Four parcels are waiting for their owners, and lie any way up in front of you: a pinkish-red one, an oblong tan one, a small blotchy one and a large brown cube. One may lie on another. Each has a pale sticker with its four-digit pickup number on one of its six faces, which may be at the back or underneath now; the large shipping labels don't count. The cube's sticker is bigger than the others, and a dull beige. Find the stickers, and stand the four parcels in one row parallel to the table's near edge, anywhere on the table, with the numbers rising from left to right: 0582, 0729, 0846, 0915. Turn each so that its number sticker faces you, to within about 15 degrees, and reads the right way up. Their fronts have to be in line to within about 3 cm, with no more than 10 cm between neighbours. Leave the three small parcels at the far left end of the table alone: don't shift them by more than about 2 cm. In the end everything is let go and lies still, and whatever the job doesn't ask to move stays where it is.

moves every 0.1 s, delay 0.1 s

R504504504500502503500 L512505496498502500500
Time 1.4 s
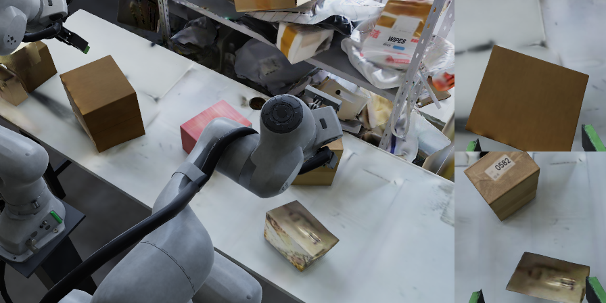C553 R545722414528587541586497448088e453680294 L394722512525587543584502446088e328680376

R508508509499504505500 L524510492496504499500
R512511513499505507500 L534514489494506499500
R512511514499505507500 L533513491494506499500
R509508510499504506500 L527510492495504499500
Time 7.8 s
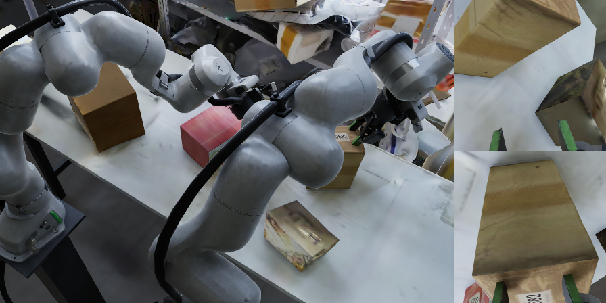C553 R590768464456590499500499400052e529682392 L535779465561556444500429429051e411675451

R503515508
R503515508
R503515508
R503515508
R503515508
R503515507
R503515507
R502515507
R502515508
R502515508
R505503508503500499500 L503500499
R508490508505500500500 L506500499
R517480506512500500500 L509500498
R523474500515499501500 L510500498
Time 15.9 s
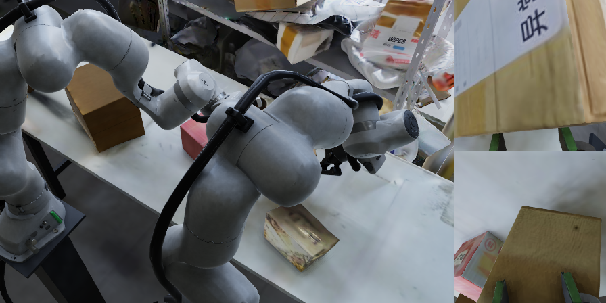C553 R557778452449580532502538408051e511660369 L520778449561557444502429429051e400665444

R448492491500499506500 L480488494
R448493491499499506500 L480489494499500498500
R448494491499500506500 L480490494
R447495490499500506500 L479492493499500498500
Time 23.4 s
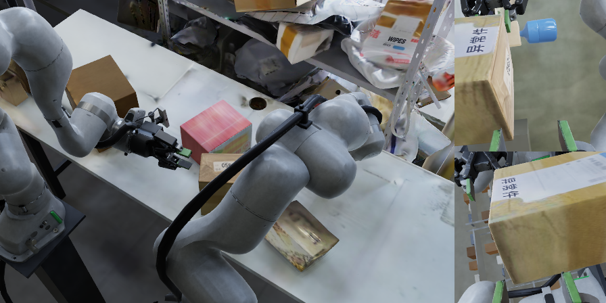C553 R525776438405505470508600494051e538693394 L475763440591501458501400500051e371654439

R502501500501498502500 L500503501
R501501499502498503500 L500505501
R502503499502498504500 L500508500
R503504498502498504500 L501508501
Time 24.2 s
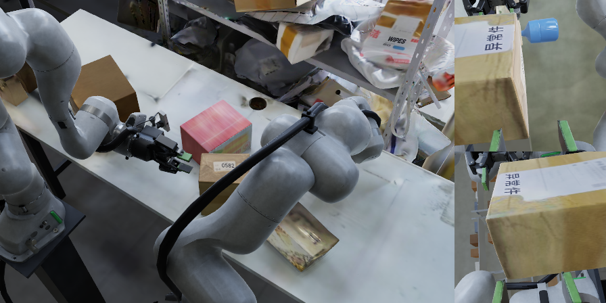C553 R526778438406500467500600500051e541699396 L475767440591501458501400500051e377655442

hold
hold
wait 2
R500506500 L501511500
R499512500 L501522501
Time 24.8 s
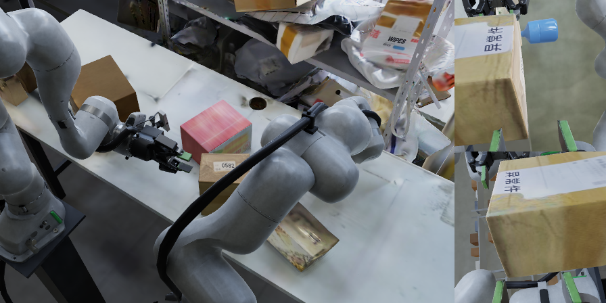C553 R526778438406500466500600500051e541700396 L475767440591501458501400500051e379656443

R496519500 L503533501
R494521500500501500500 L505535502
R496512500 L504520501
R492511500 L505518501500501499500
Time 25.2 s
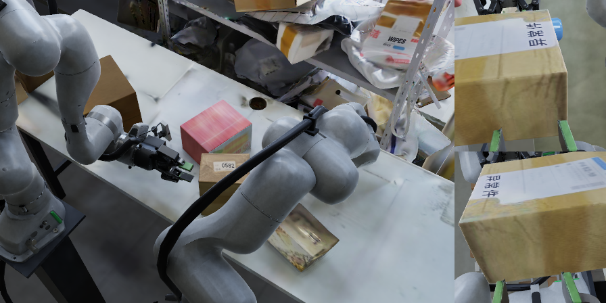C553 R524784438406499467500600499051e542702397 L475780440591501458501400500051e391663451

R488513501500501499500 L507522500
R481515501 L509526500
R480511502 L511519500
R484504502 L509505500
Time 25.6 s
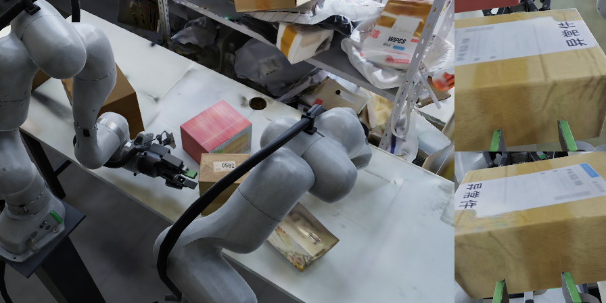C553 R519789438405500467500600499051e541703398 L478789441590500457500400501051e401670457

R488501502 L507502499
R490500501 L508502499
R491501501 L509502499
R491501501 L510501499
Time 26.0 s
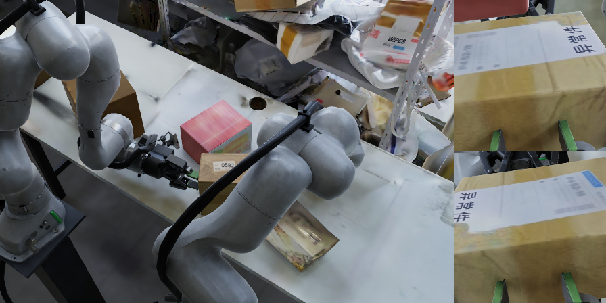C553 R515789438405500468500600499051e539701398 L480789441590500457500400500051e402671457

R488501502 L513501499
R486499502 L515499499
R484497502 L516497499
R485488503 L515488500
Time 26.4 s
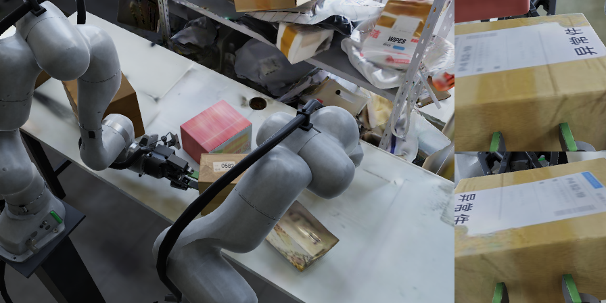C553 R514789438405501468502600499051e539699398 L481789440590500457500400500051e402671457

R485481503 L515480500
R487477504 L512475500
R489479504 L509477501
R489488504 L509487501
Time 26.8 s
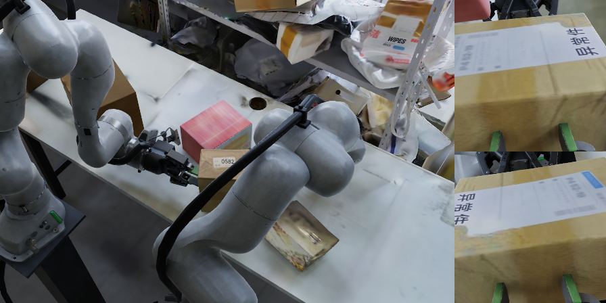C553 R514782438405502467502600500051e537695396 L481782440590501457501400500051e397666454

R490495503 L510494500
R489499503 L510498500
R490499503 L510498500
R490498504 L510497500
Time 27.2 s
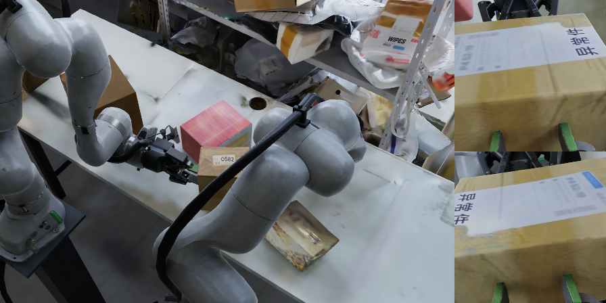C553 R514781438405502468502600499051e537693395 L481782440590501457501400500051e393664451

R490498504 L510497500
R490498504 L510497501
R490498504 L510497501
R490498504 L510497500
R490498504 L510497500
R490498504 L510497500
R490498504 L510497501
R490498504 L510497500
R487486504 L513484500
R484473504 L516472500
R484458504 L516457500
R483453504 L515452500
R480452510502501502500 L512449507502501500500
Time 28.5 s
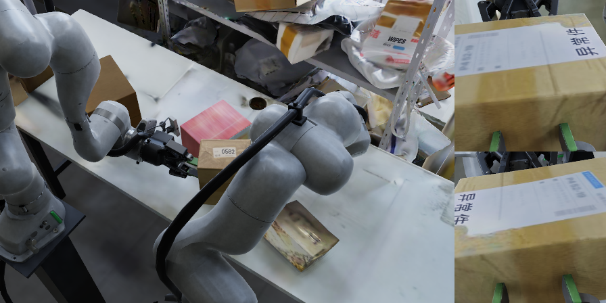C553 R515770438405502468503600500051e534687392 L481771440590500456500400500051e385659446

R478451516504500502500 L509448514504502499500
R473457527508500501500 L504455525508504499500
R471466533510499501500 L501463532510505499500
R470479536511500501500 L501476535511506500500
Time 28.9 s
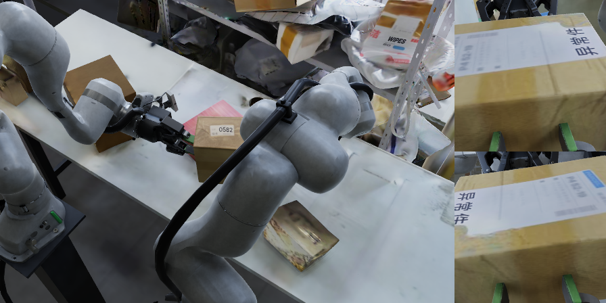C553 R513753444405506469504599509051e529679388 L479753447588503453498400490051e367653437

R472485535510499501500 L502482533511506500500
R474490528508500500500 L504488524509505499500
R473492529508499500500 L503491524509505499500
R473494533510500499500 L502493527510506499500
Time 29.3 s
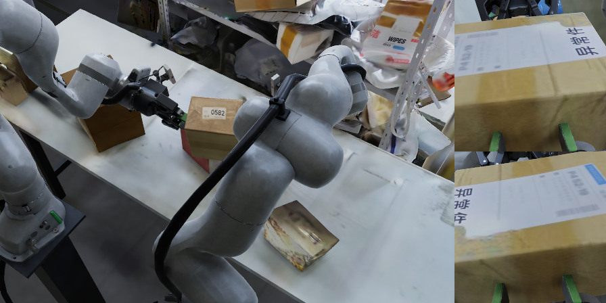C553 R508748455406513469506597524051e527678390 L475748461585510448496403475051e363653437

R473494533509500499500 L503493527509505499500
R473496532509500499500 L503495527509505499500
R474498533510500499500 L503498527511505498500
R474498532509500499500 L503498526510505499500
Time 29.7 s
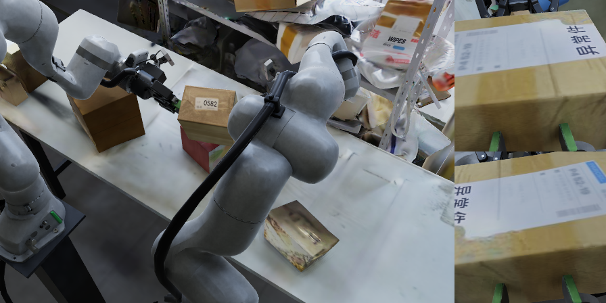C553 R503747467407523472510591540051e524678392 L470747475580518443492409459051e365653441

R474498533509500498500 L503498526509505498500
R475500534510500498500 L504500526510506498500
R475500533509500498500 L504500525509505498500
R474500533509500498500 L503499526509505498500
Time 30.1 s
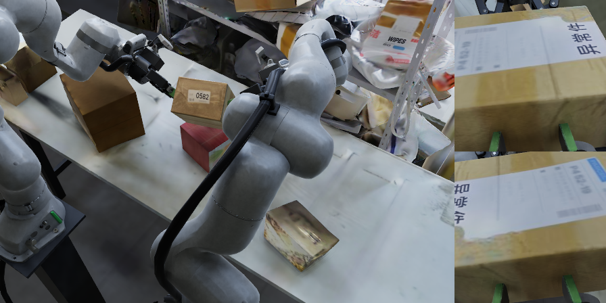C553 R500748477408531475515585551051e522679394 L467748486577524441487415449051e368655446

R474500534510501498500 L503499527511505498500
R475499532509501497500 L504499526510505498500
R474499532508501497500 L504499526509505498500
R475500534509501497500 L504501526510505497500
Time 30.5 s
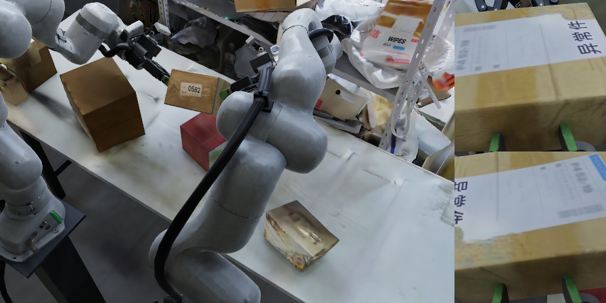C553 R495749488410540481521576562051e520680397 L462749498573532440482424437051e371657452

R475500533509501497500 L504500525509505498500
R475500532509500496500 L504499525509505497500
R475501533510501495500 L504499527510505497500
R475500532508501496500 L504498526509504497500
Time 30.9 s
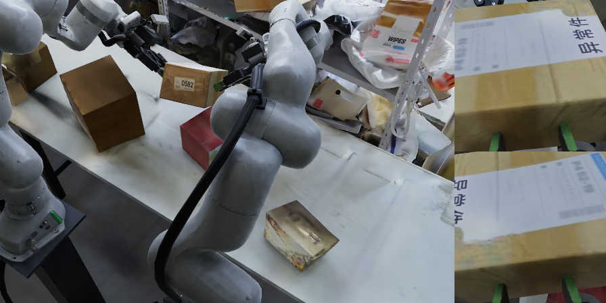C553 R491751499414550487527565571051e517680399 L458751510570539440475435428051e374659458

R474501532508501496500 L504499525509504497500
R476501534509501495500 L505499526510505496500
R476500533508502495500 L505499526509505496500
R474501532508502495500 L504499526508505496500
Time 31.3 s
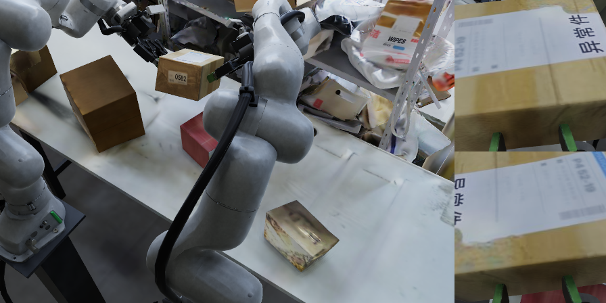C553 R486752510419559495534553578051e513681402 L454753523568546443468448421051e376662463

R475502534509502495500 L504499527510505496500
R475502533509502495500 L505498525509504496500
R475508531508502495500 L505504522508504496500
R477515529507502495500 L506512521508504496500
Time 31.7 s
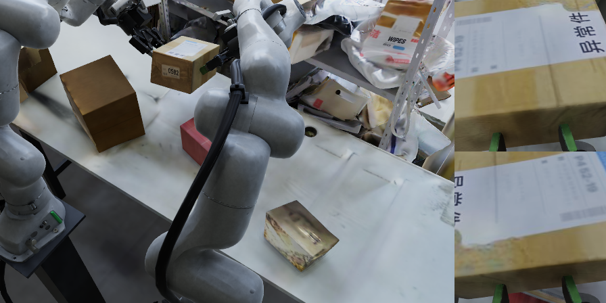C553 R482754522426567504540539583051e509681404 L450755536566552446461461416051e378666470

R478517528507502496500 L507514519507504496500
R479520525506502497500 L508516516505503496500
R480523523506502497500 L509519513505503496500
R481527522505502497500 L510523512505503496500
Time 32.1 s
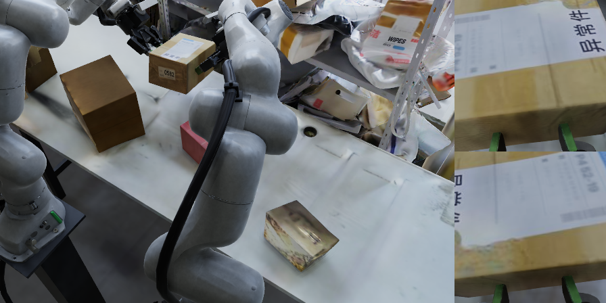C553 R478762530432572512545529585051e506684407 L447764546565556449456472414051e381671476

R480528522505502497500 L509523512504503496500
R481526523506502497500 L510521512504503495500
R481526523506502497500 L510521512505502495500
R481526523505503497500 L509522511504502496500
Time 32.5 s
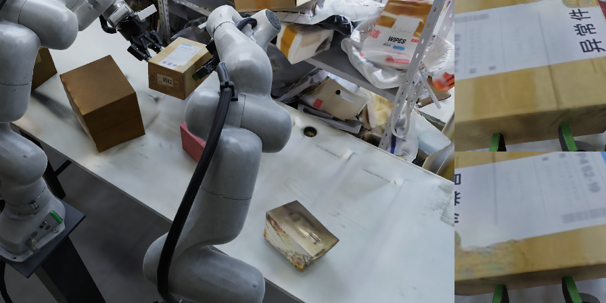C553 R475775537437576518548520586051e504688411 L444776553565558451453481414051e382678483

R481526523505503497500 L509522511504503496500
R482525523505503496500 L510521511504503495500
R482526523506502497500 L510523511504503495500
R483524522505502497500 L510521509504503495500
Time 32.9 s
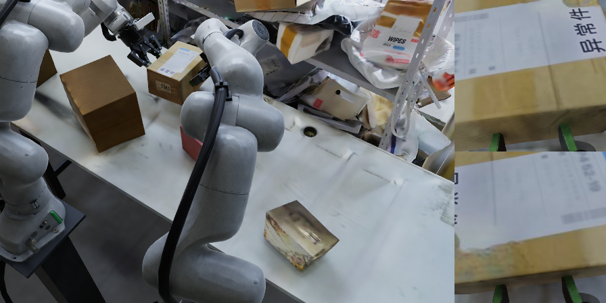C553 R472789544444579525551510585051e501695416 L442790562566560455450491414051e383687490

R484522520505502498500 L511518508503503496500
R485513516504502498500 L512510503502502496500
R488509511503502500500 L511506500500502497500
R491507508 L511505497499501497500
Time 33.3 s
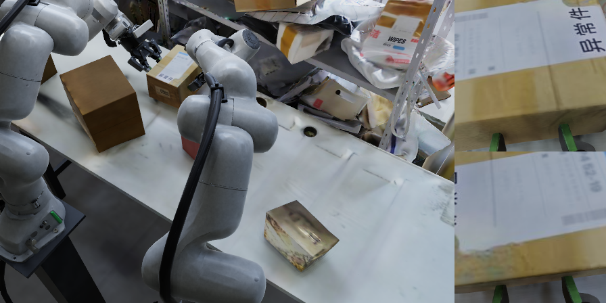C553 R471796548447580528553505585051e499700419 L440797566566561457448496415051e383692494

R492509507502501501500 L510507498499501497500
R492506507 L509503498
R492503506 L509500498
R493503505 L509501497
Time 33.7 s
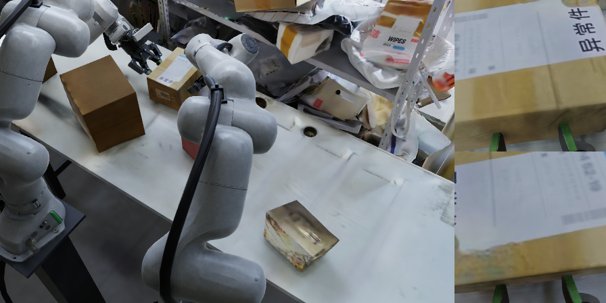C553 R471800548448580529554504584051e499702420 L440801567567561457448497415051e383695496

R493503504 L509502496
R493503505 L508501497
R493502505 L508500498
R494503505 L508501498
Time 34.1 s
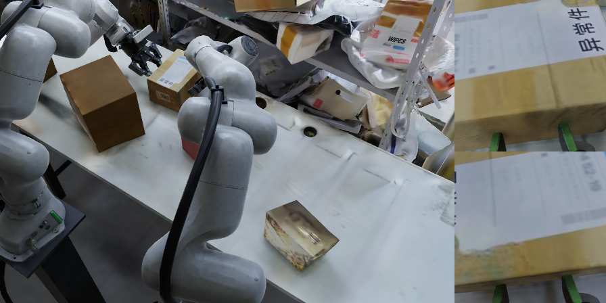C553 R471802548448580529554504584051e499703420 L440803567567560456447497415051e383696497

R494504504 L508502498
R494500504 L509499498
R494498504 L508499498
R494498504 L508498498
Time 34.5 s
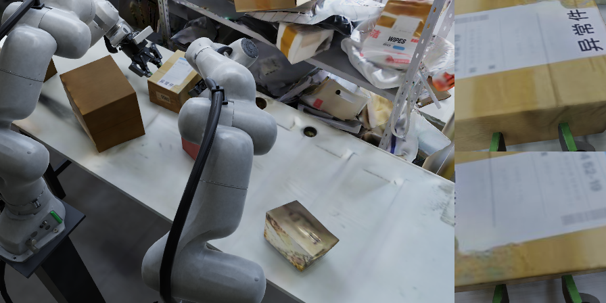C553 R471804548448580530554504584051e499704421 L440804567567560456447497415051e383697498

R494498504 L508498497
R494498504 L508498497
R493497504 L508498497
R493497504 L508498497
R494498504 L508498497
R494498504 L508498497
R494498504 L508498497
R494497504 L508498497
R493497504 L508498497
R493497504 L508498497
R497497502 L505498499
R500497500 L502498501
R504498497 L496498505
R508499495 L490498509
R507505498501500499500 L488484511
R505510502 L491469508
